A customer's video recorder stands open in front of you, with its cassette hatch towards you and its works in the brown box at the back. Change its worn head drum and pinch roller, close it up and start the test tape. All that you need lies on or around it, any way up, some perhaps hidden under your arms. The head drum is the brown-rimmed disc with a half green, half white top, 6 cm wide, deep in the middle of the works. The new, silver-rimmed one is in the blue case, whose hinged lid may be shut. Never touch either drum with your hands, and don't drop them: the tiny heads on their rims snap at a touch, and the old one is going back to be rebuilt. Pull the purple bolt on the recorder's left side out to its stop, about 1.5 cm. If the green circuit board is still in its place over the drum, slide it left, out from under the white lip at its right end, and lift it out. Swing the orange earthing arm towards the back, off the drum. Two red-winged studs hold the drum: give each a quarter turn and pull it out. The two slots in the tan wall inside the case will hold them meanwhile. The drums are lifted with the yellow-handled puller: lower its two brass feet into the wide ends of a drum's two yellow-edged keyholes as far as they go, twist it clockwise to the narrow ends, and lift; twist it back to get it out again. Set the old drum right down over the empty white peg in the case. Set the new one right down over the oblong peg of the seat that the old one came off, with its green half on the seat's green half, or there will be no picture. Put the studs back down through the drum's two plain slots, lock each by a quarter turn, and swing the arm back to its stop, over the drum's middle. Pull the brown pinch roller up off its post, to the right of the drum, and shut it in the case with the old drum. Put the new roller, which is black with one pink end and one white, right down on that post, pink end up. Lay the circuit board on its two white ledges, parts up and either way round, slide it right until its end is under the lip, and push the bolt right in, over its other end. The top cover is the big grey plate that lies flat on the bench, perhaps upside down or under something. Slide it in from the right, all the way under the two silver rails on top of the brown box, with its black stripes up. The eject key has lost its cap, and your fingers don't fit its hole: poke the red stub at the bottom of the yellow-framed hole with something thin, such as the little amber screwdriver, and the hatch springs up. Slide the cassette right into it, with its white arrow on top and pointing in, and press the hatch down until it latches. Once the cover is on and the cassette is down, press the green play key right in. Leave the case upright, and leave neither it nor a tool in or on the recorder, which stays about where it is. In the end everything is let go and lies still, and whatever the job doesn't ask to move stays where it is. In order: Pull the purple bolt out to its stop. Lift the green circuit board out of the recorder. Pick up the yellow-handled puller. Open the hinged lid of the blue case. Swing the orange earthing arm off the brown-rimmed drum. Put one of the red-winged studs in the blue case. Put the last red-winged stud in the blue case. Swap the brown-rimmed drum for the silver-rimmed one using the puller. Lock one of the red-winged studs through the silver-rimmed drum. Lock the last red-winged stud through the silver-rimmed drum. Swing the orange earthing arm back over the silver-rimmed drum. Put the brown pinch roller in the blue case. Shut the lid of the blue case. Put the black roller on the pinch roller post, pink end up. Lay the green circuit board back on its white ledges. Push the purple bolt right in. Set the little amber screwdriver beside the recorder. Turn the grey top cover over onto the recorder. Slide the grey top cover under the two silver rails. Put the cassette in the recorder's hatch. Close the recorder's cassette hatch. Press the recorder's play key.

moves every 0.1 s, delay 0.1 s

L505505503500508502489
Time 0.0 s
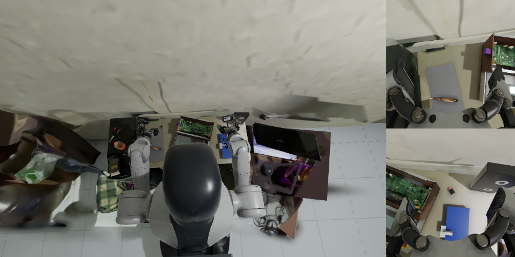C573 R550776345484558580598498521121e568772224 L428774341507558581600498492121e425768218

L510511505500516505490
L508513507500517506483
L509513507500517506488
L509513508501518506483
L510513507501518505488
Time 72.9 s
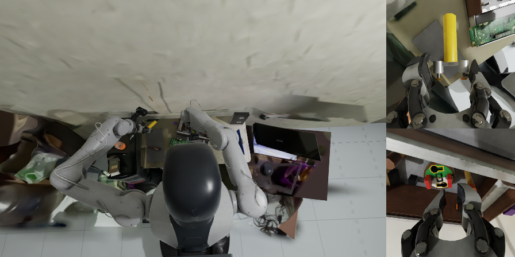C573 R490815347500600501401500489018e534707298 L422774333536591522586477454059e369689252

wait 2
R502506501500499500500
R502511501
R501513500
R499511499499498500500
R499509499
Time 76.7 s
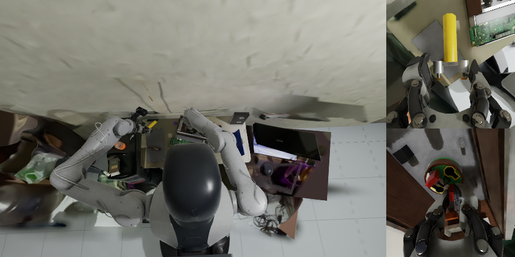C573 R491823348500600501445500416007e532715297 L422774333536591522586477454059e369689252

R499500499500482500500
R500500500500482500500e503504500
R500500500500481499500e503504500
R499500499499482500500
R499500500500482500500
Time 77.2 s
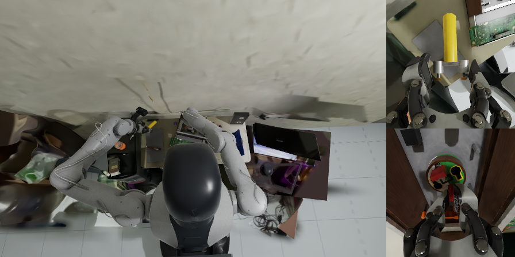C573 R491823347500600501478501402007e532715297 L422774333536591522586477454059e369689252

R500500500500482500500
R500500500500481500500
R500500500500481500500
R500500500500489500500
Re495497499
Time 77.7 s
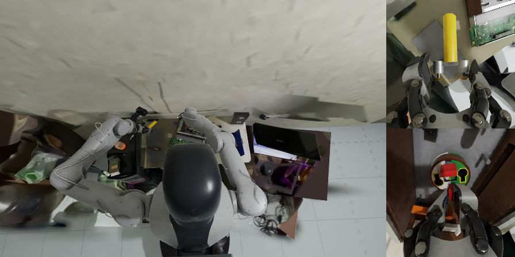C573 R491823347499600500510500400007e531715296 L422774333536591522586477454059e369689252

Re495497499
hold
hold
hold
hold
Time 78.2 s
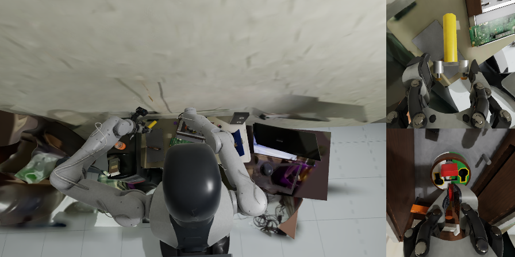C573 R491823347499600500511500401007e529714296 L422774333536591522586477454059e369689252

hold
R501499500500500499508
R501499500
R500497499
R500496499
R500495500
R500495500
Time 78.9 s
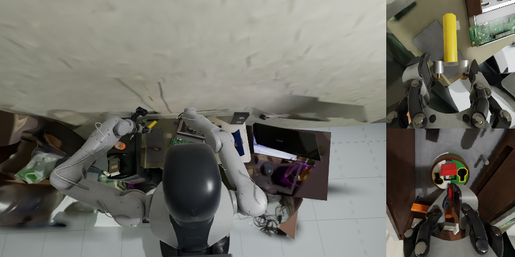C573 R491822347500600500512500401007e529712296 L422774333536591522586477454059e369689252

R501495500e495491499
R501495501e495491499
R501497502
hold
hold
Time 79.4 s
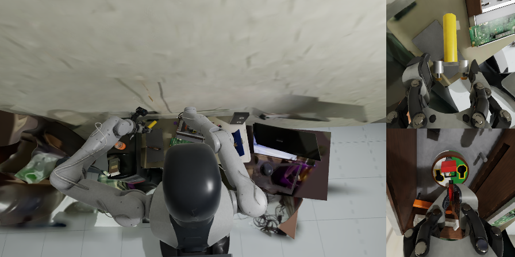C573 R491820347500600500512500401007e528710296 L422774333536591522586477454059e369689252

hold
hold
R500491499500500500490
R500482500
R504464500
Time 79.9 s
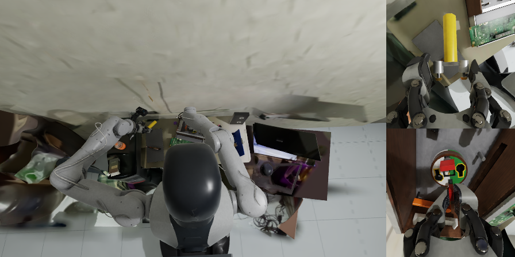C573 R491818347500600500512500401007e529706296 L422774333536591522586477454059e369689252

R509451499
R519445497
R528447494
R535467491e530455497
R535484490e528470498
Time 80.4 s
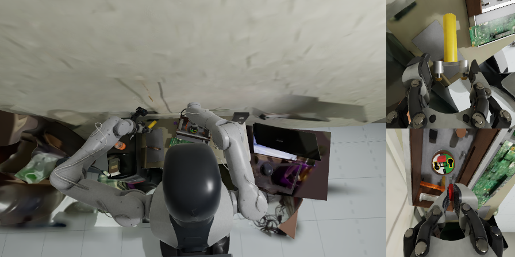C573 R500797343500600500512500401007e535683296 L422774333536591522586477454059e369689252

R534493485
R524495491
R525497493
R530498490e507483493
R536498487e506481492
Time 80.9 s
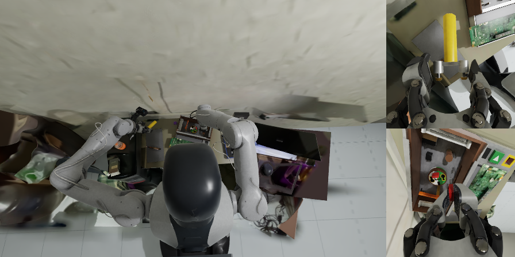C573 R514794338499600500512500401007e545673295 L422774333536591522586477454059e369689252

R527498492
R525499491
R530499490
R536499487e501485492
R525499491e489488492
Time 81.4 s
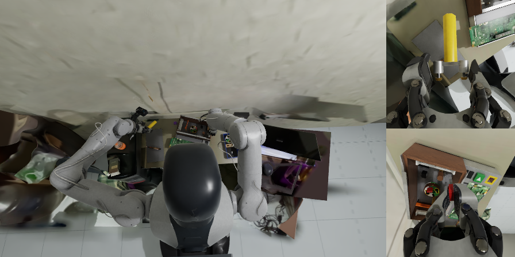C573 R529794332499600500512500401007e548666292 L422774333536591522586477454059e369689252

R528498492
R531499490
R536499487e460496488
R528499491e463500490
R529499492501499497494
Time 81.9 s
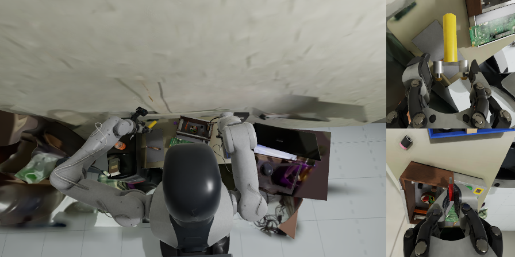C573 R543794326498600500511500401007e538663288 L422774333536591522586477454059e369689252

R531501489
R539502485
R528502489
R524511490
R523521490
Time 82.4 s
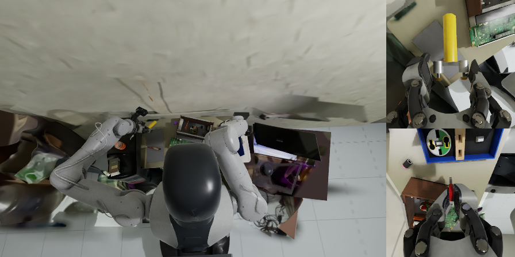C573 R556794322499600501512501401007e525669286 L422774333536591522586477454059e369689252

R525525487
R517518490
R511518494
R507519497
R506518496
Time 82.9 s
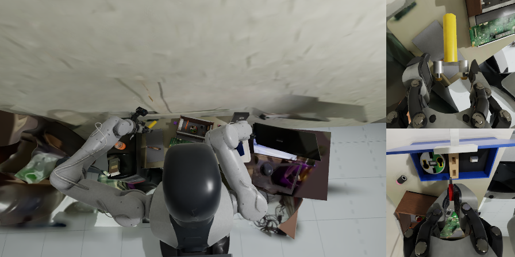C573 R565804318500600501512501401007e526678291 L422774333536591522586477454059e369689252

R505515498
R504512499
R503509499
R503508499
R503507499
